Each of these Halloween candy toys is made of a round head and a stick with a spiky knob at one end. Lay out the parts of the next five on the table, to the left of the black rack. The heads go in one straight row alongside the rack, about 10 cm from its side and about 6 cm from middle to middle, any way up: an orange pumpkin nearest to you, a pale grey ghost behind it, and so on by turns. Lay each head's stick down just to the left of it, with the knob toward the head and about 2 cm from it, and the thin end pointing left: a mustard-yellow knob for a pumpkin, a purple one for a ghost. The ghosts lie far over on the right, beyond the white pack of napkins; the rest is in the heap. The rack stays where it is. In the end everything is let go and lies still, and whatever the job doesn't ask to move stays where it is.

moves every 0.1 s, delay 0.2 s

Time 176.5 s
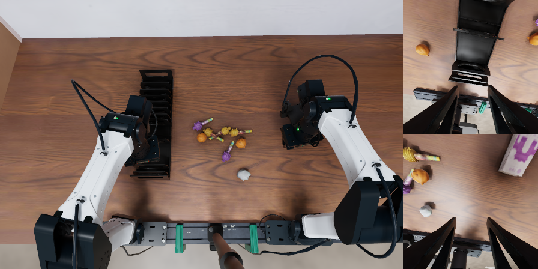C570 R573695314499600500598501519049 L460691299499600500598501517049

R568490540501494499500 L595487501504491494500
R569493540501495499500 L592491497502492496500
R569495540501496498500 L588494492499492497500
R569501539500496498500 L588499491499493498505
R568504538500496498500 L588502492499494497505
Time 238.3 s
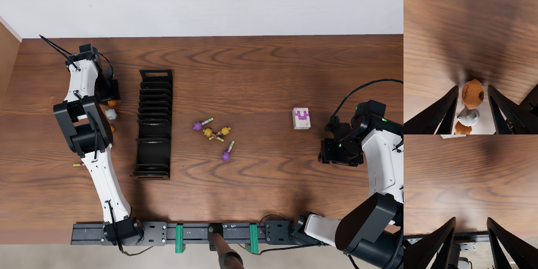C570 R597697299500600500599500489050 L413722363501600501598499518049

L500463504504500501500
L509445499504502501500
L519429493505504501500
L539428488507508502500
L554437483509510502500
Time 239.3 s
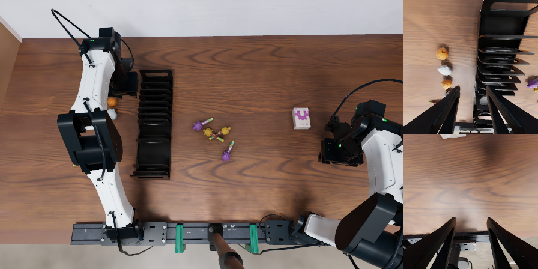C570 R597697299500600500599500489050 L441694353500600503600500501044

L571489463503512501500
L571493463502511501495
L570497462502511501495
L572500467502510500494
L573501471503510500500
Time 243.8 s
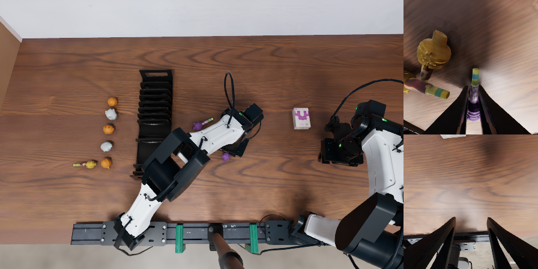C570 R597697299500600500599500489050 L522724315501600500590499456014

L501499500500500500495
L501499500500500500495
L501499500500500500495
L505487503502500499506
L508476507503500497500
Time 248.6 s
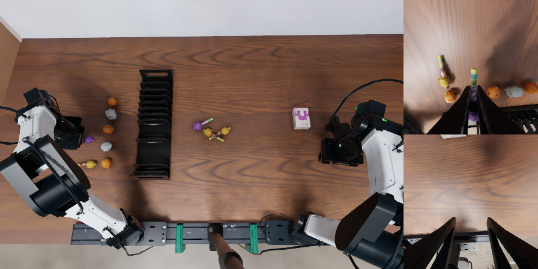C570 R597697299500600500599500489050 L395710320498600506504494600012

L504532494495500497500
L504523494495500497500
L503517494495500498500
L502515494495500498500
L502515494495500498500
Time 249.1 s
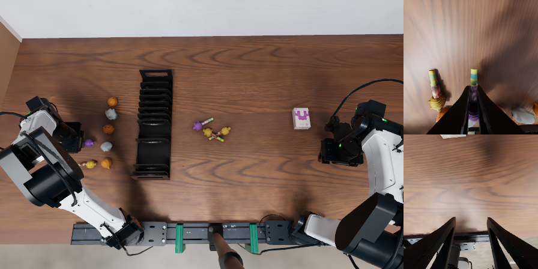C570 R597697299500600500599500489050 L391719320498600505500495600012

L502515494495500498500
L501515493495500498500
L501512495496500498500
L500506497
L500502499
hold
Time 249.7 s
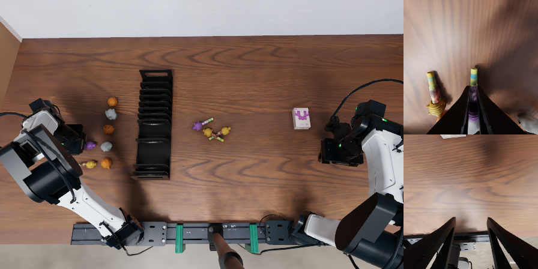C570 R597697299500600500599500489050 L392723318500600502499498600012

hold
L499499500500500500519
L499499501500500500519
L499499501500500500511
L499499502
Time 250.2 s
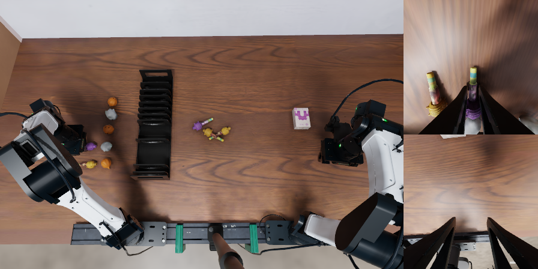C570 R597697299500600500599500489050 L392723318500600501499499600025

L499499502
L498498502
L495487506503500502500
L492477511504500503500
L493469510504500503500
L495464508504500503500
L513450508504509503500
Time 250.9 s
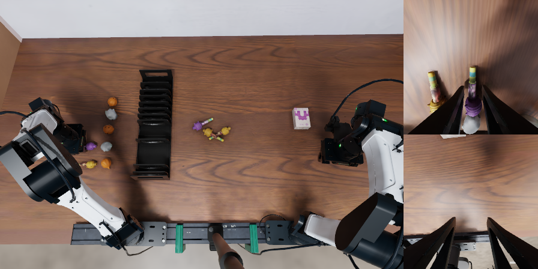C570 R597697299500600500599500489050 L392721319501600501499499600030

L529437512505517504500
L553442515505531503500
L569455515504541502500
L573464518504548502500
L571467520505551502500
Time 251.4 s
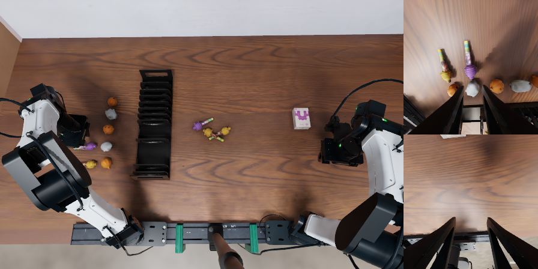C570 R597697299500600500599500489050 L403705321501600500518500598030

L567472518504552502500
L565474517504553501500
L563480517504554501500
L562485516503554500500
L562486515502555500500
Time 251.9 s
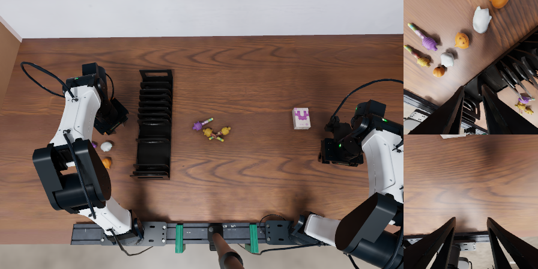C570 R597697299500600500599500489050 L433697328500600500576500565030

L562487516502555499500
L563491516501555499500
L564493515501555499500
L568494515501555499500
L570494515501555499500
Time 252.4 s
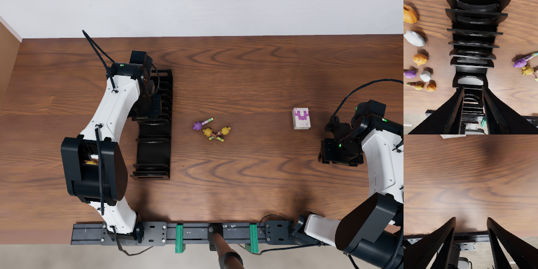C570 R597697299500600500599500489050 L459693334500600501600500501030

L575498516501555499500
L578501516501554499500
L574512518503548498500
L567520520504542498500
L539535509500529499500
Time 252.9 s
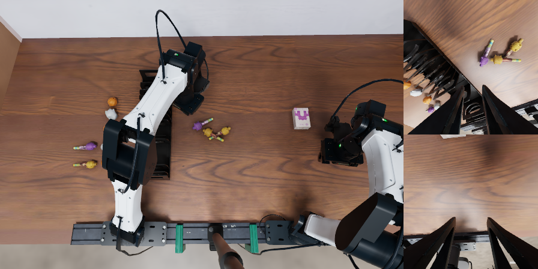C570 R597697299500600500599500489050 L489693341500600501577500436030

L516545500498519500500
L502537494497511500500
L497529491496506501500
L499517494497504500500
L500510495498503499500
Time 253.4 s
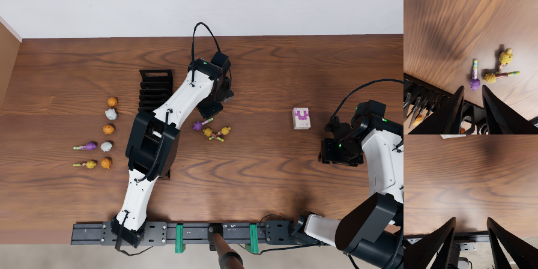C570 R597697299500600500599500489050 L502706343501600502553501416030

L500508495498502499500
L500507495497502499500
L500506495
L500505496
L499505496
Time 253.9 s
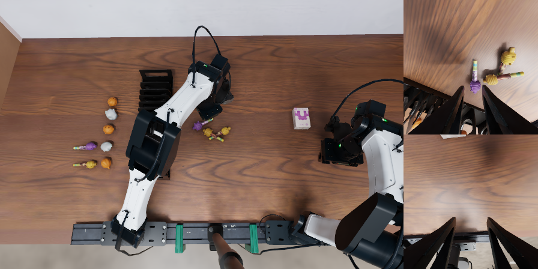C570 R597697299500600500599500489050 L502708343501600501552501415030

L500504496
L500503497
L501502499
hold
hold
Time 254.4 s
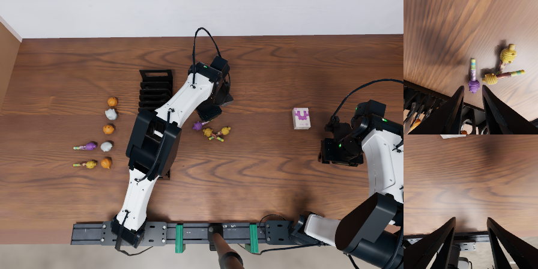C570 R597697299500600500599500489050 L501710342500600499551499414030

hold
hold
hold
L499510500501497501500
L499521499500495501500
L498531497499495501500
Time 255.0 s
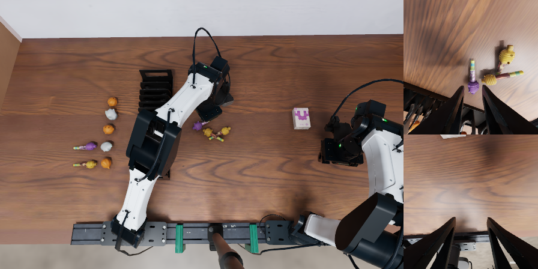C570 R597697299500600500599500489050 L502710342502600499551499414030

L498537498499496501500
L498529497499497501500
L498519497499497501500
L500506499
L501500500
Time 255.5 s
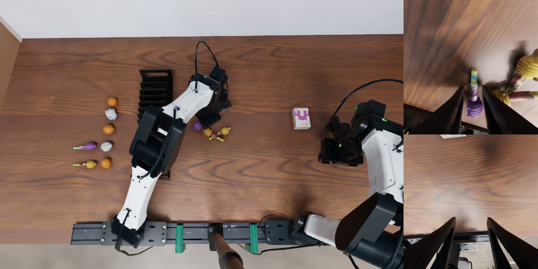C570 R597697299500600500599500489050 L501723342501600499552499415030

hold
hold
L500499500500498501495
L501499500500498501495
L501499500500499501492
L501499500500499501492
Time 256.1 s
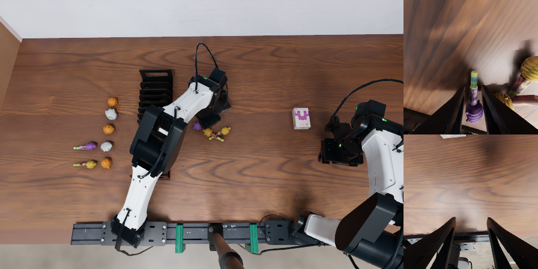C570 R597697299500600500599500489050 L501724342501600499553499415027

L501498501501500501492
L501498501501500500492
L501498501501501500493
L501498500501501500494
L501498501501501501495
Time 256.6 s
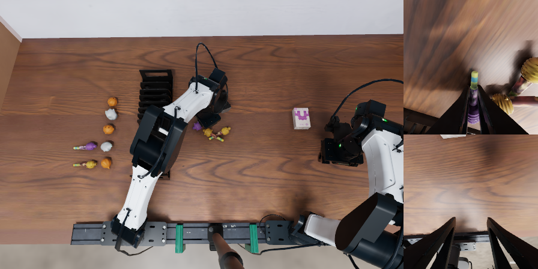C570 R597697299500600500599500489050 L501724342501600499555498416013

L500498501500501500495
L500498501500500500495
L503486506503500499506
L506473509505501498500
L501464511505500498500
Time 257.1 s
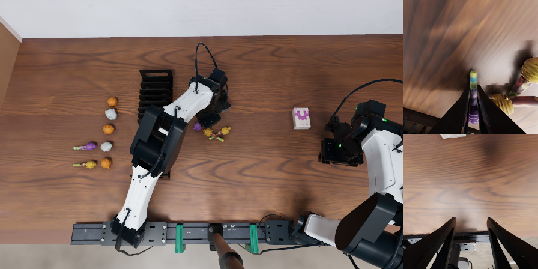C570 R597697299500600500599500489050 L501724342501600499555498416011

L497456512505499497500
L493450510505496497500
L491445511506493496500
L494465508505494497500
L499487503503496498500
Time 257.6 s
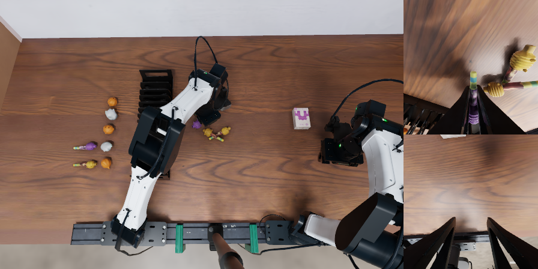C570 R597697299500600500599500489050 L500717341500600497556497417011

L500497500
L499497499
L499497499
L500497499
L499497499
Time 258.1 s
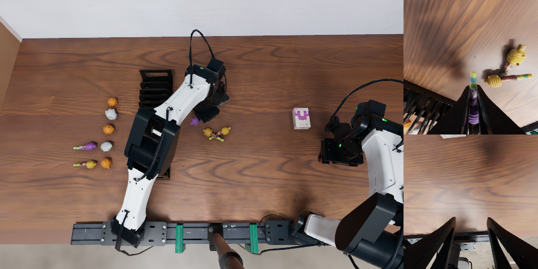C570 R597697299500600500599500489050 L499712342501600498558498419011

L499497499
L499497499
L500497499
L500495500
L500495501
L501494501
L501495501
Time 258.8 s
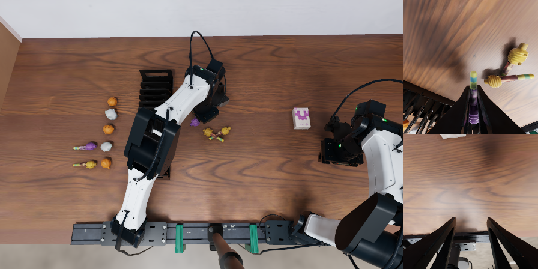C570 R597697299500600500599500489050 L499713341500600498559498419011

L500498501
hold
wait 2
L492481504502496499500
L484462508504491498500
L459455504502478499500
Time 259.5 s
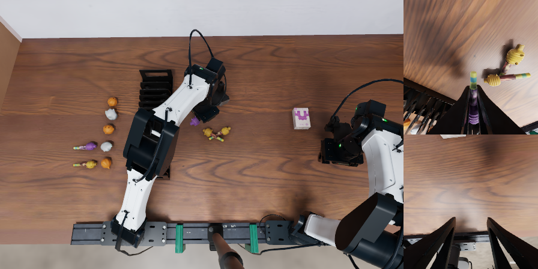C570 R597697299500600500599500489050 L499711342501600499559499419011

L439457502500468500500
L427467502499457500500
L423480499497451500500
L426491499497448500500
L430495499497447499500
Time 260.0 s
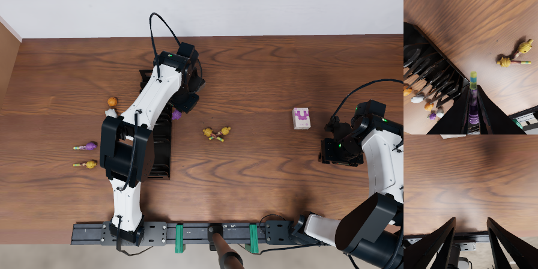C570 R597697299500600500599500489050 L480696343502600502583499444011

L434498502499447499500
L436499506501446498500
L436502509501446498500
L436504513502445498500
L435507512501445498500
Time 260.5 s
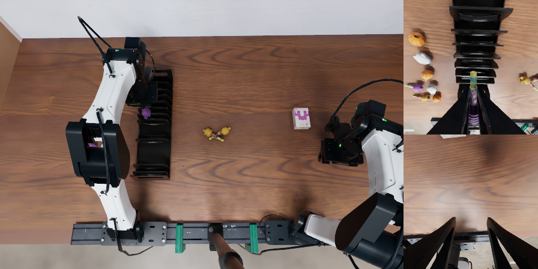C570 R597697299500600500599500489050 L450693345502600503599498511011

L434511512501445498500
L431518511500445498500
L429523509499445497500
L425528509499445497500
L422532509499445498500
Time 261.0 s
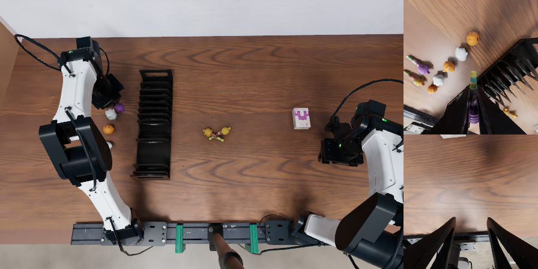C570 R597697299500600500599500489050 L423695348500600506568495573011

L424543508499450498500
L428552507499455498500
L452559499496469498500
L475561493494482497500
L496547495494493498500
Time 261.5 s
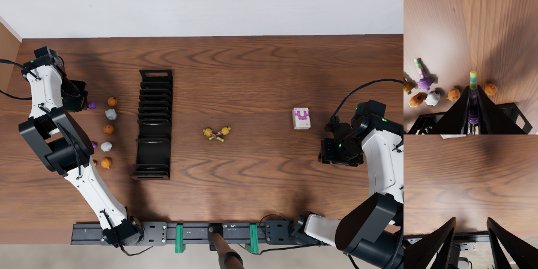C570 R597697299500600500599500489050 L393708351499600506510494599011

L507538496494499498500
L508529496494500498500
L505524495494500498500
L505522495494500498500
L505522495495501498500
